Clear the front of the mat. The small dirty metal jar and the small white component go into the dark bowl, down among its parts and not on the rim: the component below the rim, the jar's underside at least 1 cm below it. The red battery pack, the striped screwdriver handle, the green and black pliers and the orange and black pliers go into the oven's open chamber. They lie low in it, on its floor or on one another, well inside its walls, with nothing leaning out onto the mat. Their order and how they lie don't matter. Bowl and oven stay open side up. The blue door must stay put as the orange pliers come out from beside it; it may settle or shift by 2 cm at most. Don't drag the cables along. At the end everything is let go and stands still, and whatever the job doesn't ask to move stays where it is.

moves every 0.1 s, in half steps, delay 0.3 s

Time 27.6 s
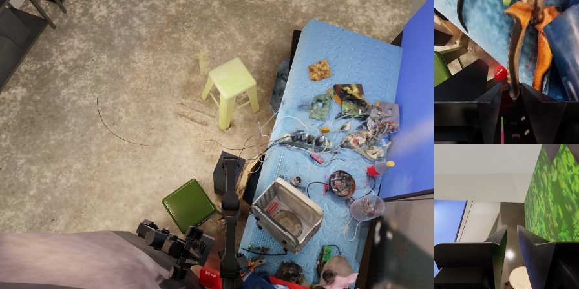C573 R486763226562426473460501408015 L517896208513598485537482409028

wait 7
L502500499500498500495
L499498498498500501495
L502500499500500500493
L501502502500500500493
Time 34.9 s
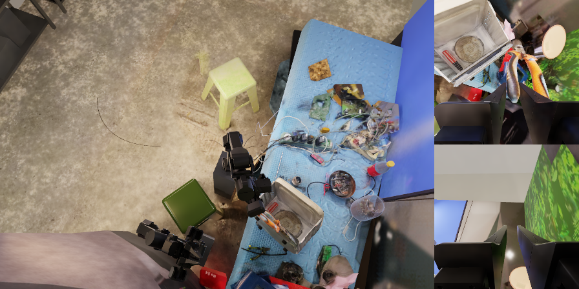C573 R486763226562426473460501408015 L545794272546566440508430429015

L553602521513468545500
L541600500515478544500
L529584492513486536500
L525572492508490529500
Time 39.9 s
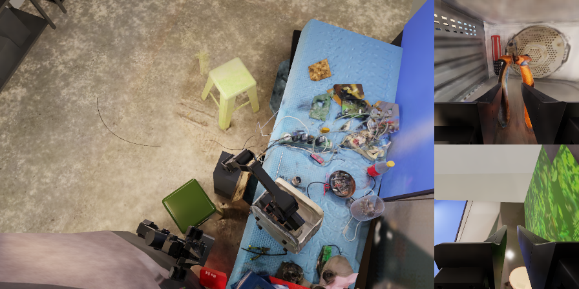C573 R486763226562426473460501408015 L568859269501599489570491429028

L518498477491500495508
L518500477491500493500
L516498478490500491500
L515500478490500491500
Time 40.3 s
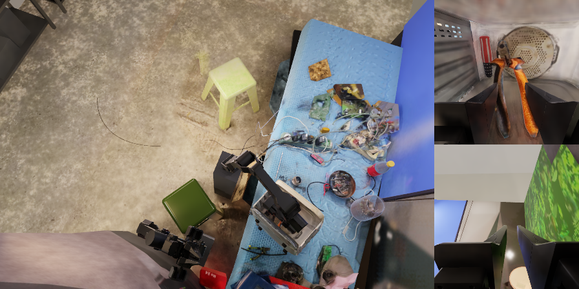C573 R486763226562426473460501408015 L572859265505599485569486429040

L514500481490500491500
L516498482489498490500
L513498484490498491500
L511498484491500493500
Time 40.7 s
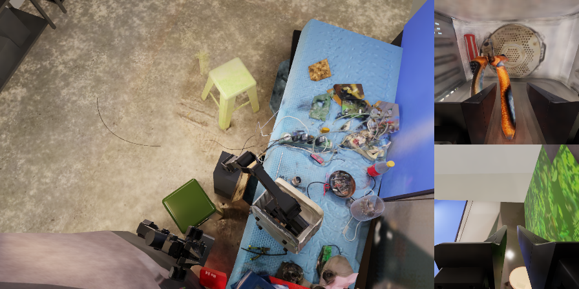C573 R486763226562426473460501408015 L576860261510597479568478430043

L507500491494500496500
hold
hold
hold
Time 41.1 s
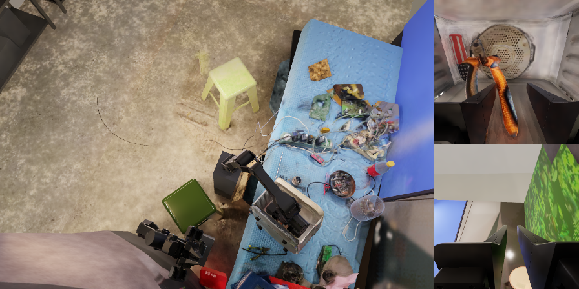C573 R486763226562426473460501408015 L579860258516595473568470433044

L496500500
hold
hold
hold
hold
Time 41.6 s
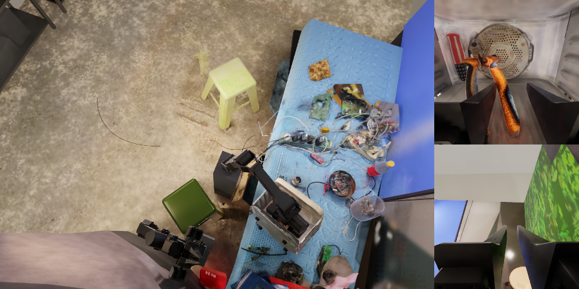C573 R486763226562426473460501408015 L579860257517594472567468433044

L497482512502500499508
L495468524504500498508
L485468535506500499528
L475478537507500501523
L478506525506500504523
L483526512502500506508
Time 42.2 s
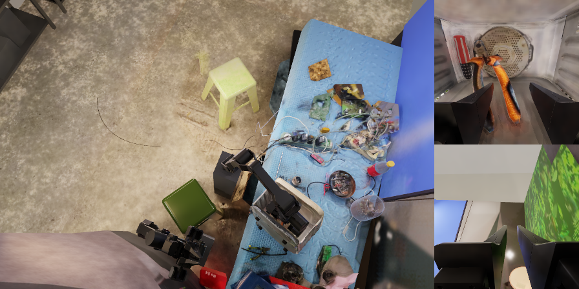C573 R486763226562426473460501408015 L578856260517595473567469433058

L492538497499500507506
L497538488498502505500
L501534487497502503500
L500530489497502503500
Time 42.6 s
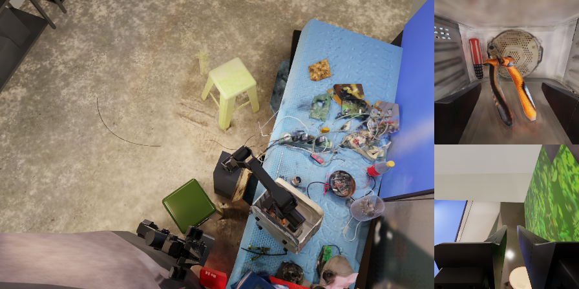C573 R486763226562426473460501408015 L574857264514596476568473432087

L507518486496500502500
L514504483495500498500
L520496481494500496500
L519496479495500493500
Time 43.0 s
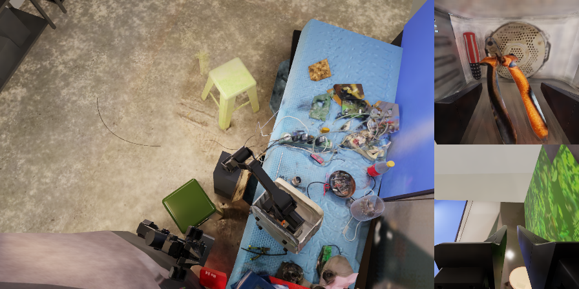C573 R486763226562426473460501408015 L574864262512596474568473432085

L521498478495498493496
L519500479492498492500
L520502481491498493495
L520502481490498491500
